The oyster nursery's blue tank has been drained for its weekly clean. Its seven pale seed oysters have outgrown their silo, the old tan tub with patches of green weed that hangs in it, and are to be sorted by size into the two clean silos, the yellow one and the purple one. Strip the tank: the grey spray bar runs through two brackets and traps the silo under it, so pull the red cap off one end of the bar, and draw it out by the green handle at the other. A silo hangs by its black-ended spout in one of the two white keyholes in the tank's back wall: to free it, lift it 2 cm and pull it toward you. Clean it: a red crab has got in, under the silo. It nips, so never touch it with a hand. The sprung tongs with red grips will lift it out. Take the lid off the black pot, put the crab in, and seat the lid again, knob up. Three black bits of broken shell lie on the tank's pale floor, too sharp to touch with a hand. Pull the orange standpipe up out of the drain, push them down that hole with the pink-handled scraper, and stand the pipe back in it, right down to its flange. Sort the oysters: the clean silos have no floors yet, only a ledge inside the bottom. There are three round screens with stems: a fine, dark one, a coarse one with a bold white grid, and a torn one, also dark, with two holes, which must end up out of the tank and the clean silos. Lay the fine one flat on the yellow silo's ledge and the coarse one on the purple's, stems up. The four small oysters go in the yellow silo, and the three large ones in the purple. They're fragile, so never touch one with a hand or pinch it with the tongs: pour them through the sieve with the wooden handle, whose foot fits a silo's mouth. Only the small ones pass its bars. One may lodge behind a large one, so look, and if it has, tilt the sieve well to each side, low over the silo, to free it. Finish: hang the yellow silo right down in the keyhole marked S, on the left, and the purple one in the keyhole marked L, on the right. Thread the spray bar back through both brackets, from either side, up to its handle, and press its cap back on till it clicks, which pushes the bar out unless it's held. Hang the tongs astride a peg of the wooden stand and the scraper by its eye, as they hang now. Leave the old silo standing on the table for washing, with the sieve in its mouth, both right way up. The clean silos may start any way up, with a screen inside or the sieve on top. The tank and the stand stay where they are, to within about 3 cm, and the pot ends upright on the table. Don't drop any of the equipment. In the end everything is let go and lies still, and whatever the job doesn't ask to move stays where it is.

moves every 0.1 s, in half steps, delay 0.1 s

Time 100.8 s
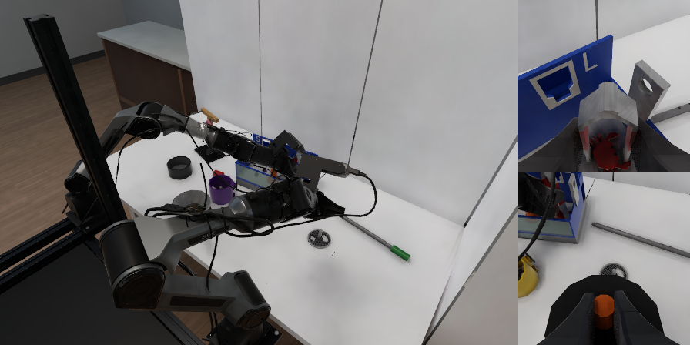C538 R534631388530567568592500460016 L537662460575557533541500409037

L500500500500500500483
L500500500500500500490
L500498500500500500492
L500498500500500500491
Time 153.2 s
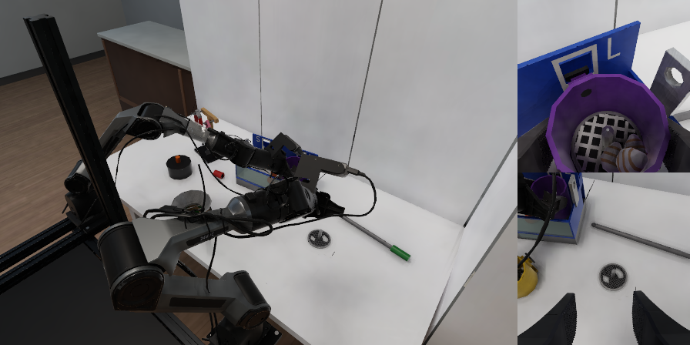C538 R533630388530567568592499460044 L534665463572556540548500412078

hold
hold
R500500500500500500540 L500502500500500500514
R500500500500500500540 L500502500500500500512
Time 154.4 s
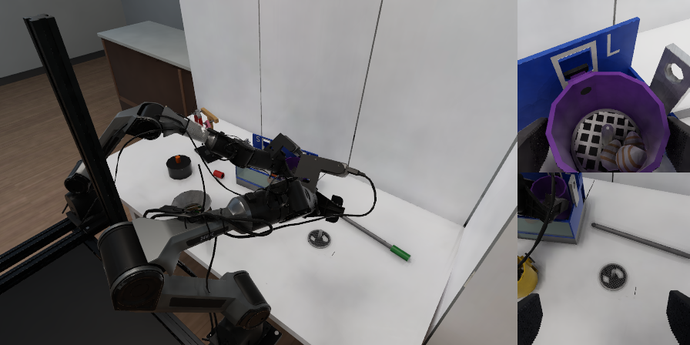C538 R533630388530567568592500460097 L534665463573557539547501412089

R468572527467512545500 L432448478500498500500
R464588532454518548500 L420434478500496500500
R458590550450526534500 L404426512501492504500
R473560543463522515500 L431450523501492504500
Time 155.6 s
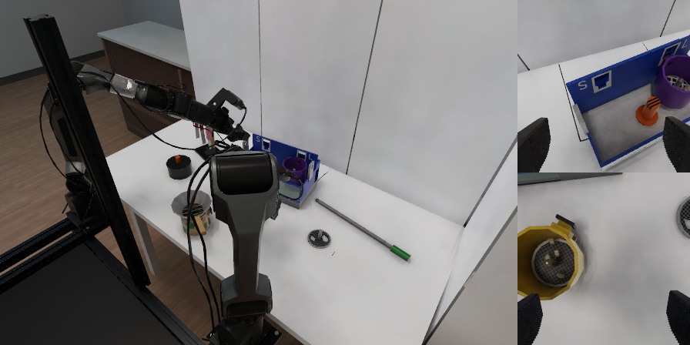C538 R501664416529590532579497439097 L483633476565562544555502416089

R429510549519496495500 L345486504494500508500
R459500532513498497500 L342502501492498509500
R480496519509498498500 L341512499492498512500
R490496513 L342522501490496513500
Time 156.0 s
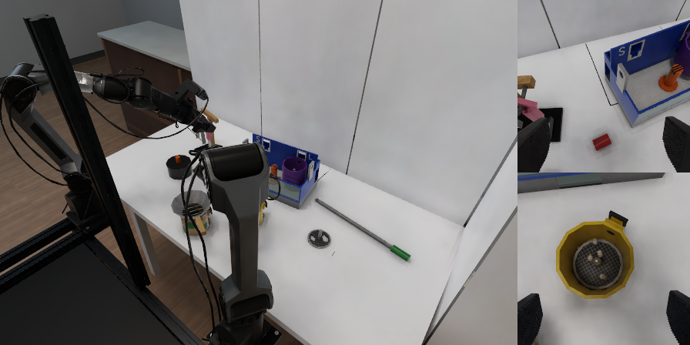C538 R493666421530587538579499439097 L460629477563564544556502417089

R495496512 L342526501489496515500
R493496511 L351524499489498512500
R493496511 L360518497489502506500
R494496508 L399504490496508498500
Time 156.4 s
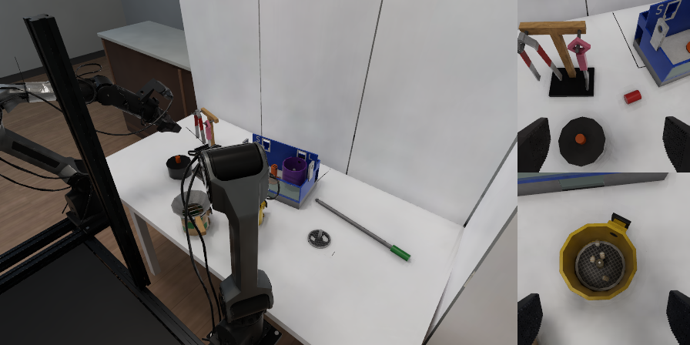C538 R492666422530587539580499439097 L433631479557569544560501420089

R497498505 L436490485501514492500
L476488486502514490500
L498494488501512494500
L508502488497508497500
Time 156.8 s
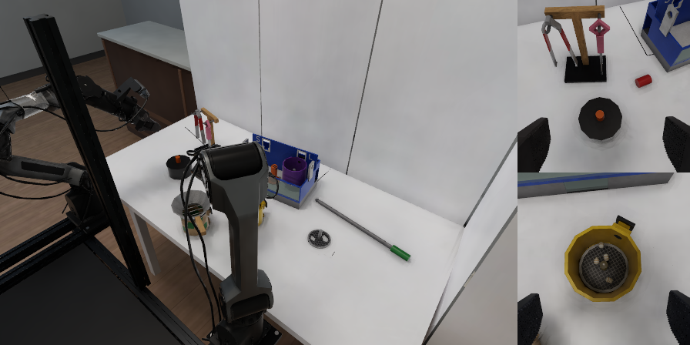C538 R492665422531586540580499440097 L421630478561567543556502418089

L508504491496504498500
L506506492495502497500
L506506492493502498500
L506504495
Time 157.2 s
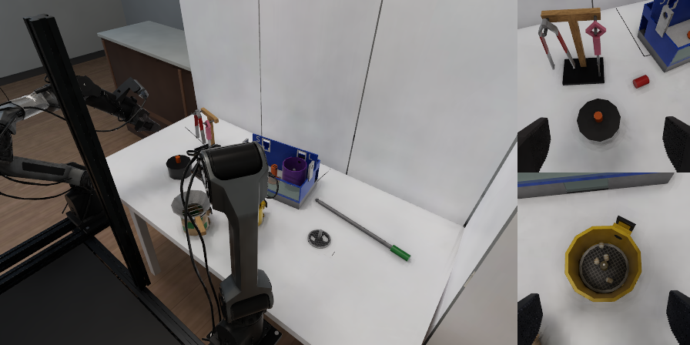C538 R492665423530586540580499440097 L422630478561567542556501417089

L505502496
hold
hold
hold
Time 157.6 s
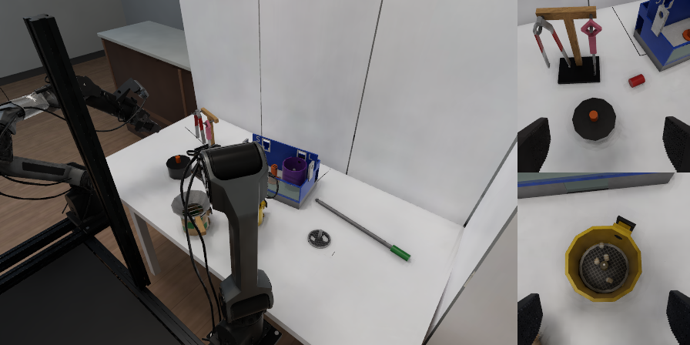C538 R492665423530586540580500440097 L422630477562567541555499417089

R509522511
R518546522
R524562529
R530568530
R528560524
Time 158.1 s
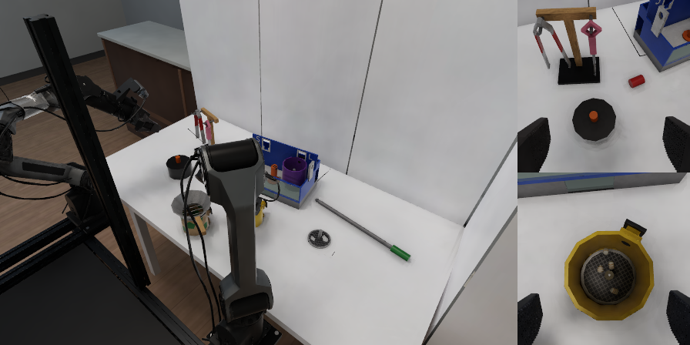C538 R494673427530586541581500441097 L422630477562567541555500417089

R524552519
R519530510
R514514504
R508502501
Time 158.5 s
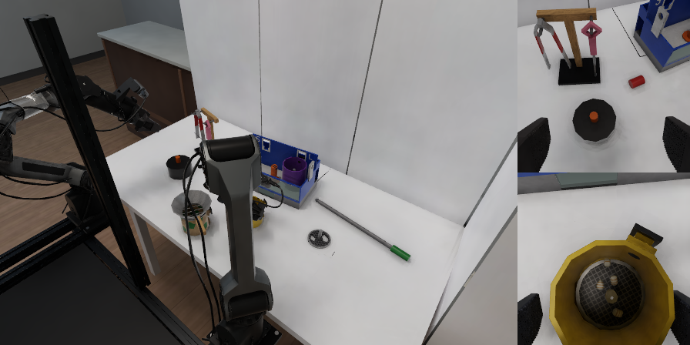C538 R496680430529587541581501441097 L422629477562567541555500417089

R507500499
R509500498
R509502498
R507502499
R504500499
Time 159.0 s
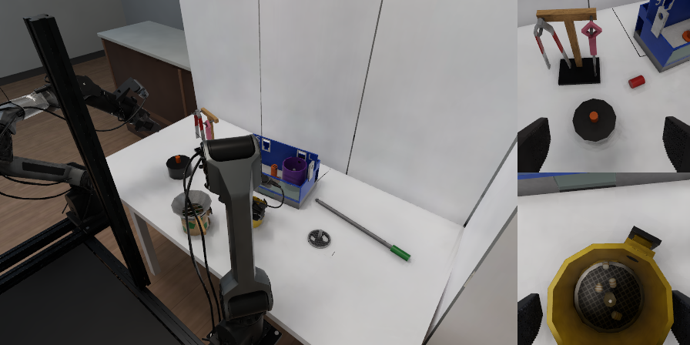C538 R496680430529586541581500441097 L422629477562567541555500417089

hold
hold
hold
R502500499500500500460
R502500499500500500460
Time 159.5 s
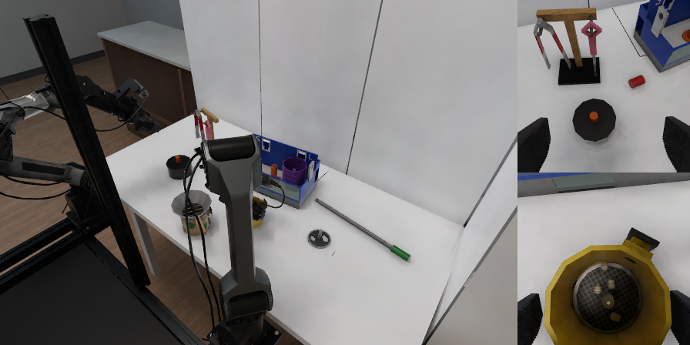C538 R496680430530586541581500441090 L422629477562567541555500417089

R500500500500500500460
R499500498500500500460
R499500498500500500460
R500500500500500500460
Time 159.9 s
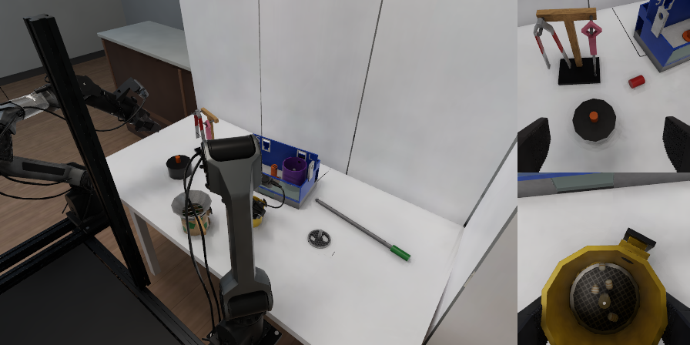C538 R497680430530586541580500441078 L422629477562567541555500417089

R501470502
R501440504500498500490
R507398536502486499490
R512368568503476497490
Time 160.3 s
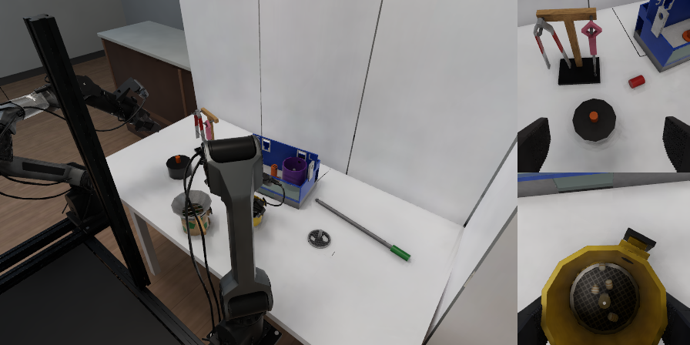C538 R496676430529587540581500441078 L422629477562567541555500417089

R516354591503464497490
R513352598502460496490
R513376613502452496490
R514398626502448496490
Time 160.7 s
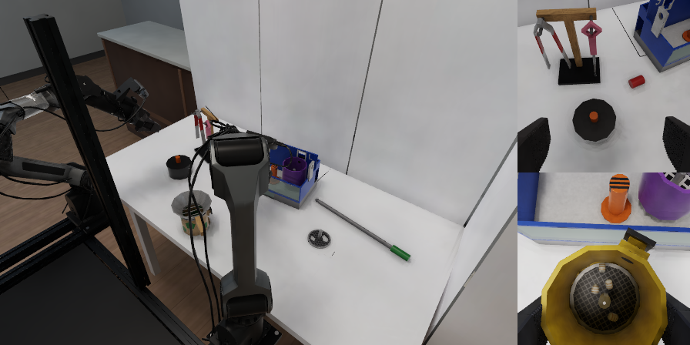C538 R500652447521586546591500458078 L422629477562567541555500417089

R514458642500442497490
R513500648500438497490
R509538617502450499490
R505556587502462499490
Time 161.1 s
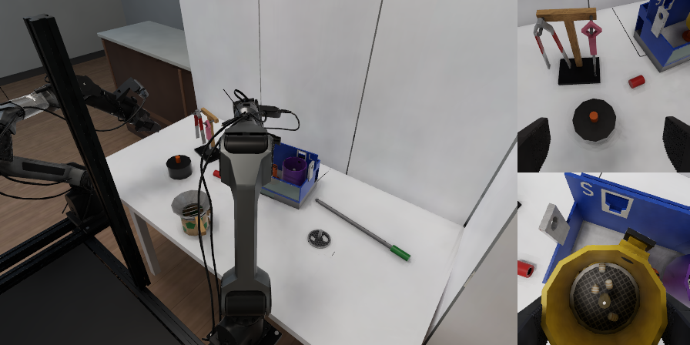C538 R503652470507587549599499488078 L422629477562567541555500417089

R498552548503478500490
R496540532508488501490
R496530517506494501490
R496516508
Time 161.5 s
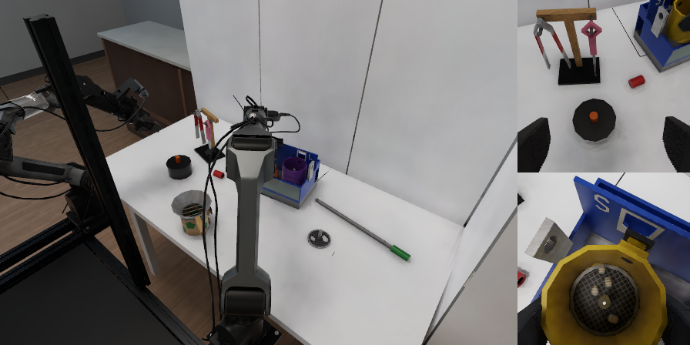C538 R503662475502588548600499497078 L422629477562567541555500417089

R498494510506498501490
R498482510508498501490
R498482510508498501490
R498482510508500501490
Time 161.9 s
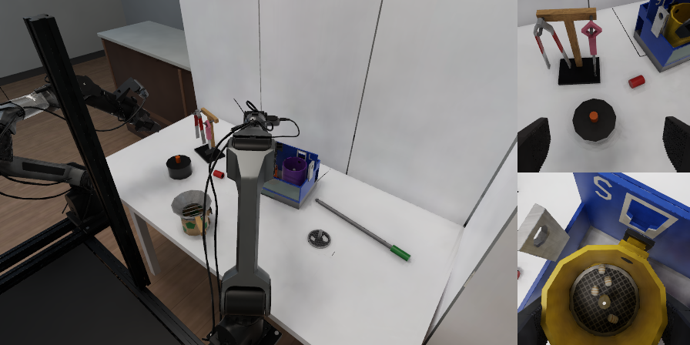C538 R503663475502588548600499497078 L422629477562567541555500417089

R499482508506500501490
R499484506
R498488504
R500488503
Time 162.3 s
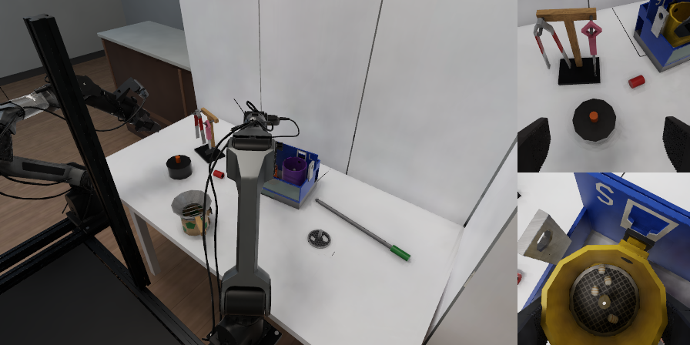C538 R502662475502587549600500497078 L422629477562567541555500417089

R500490503
R500494503
R500496503
hold
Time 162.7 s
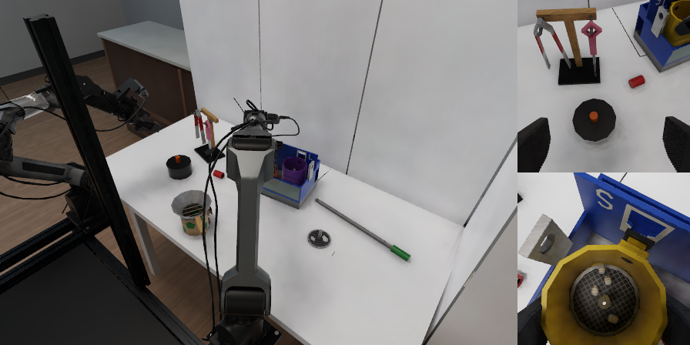C538 R503661476502587550600500497078 L422629477562567541555500417089

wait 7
R501502502502500499490
R503500503
R504500507504500499490
R505498509
R504498507
